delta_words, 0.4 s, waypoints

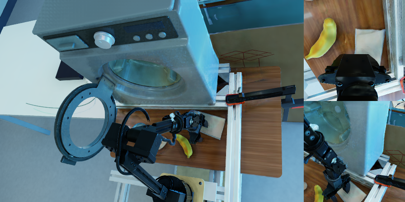R -168 781 243, 5 99 9, 43 -11 90, 40. Camera 812, -37 83 41, 91 41 0

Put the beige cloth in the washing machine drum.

R right 2 down 12 away 7 cw 1 open 1
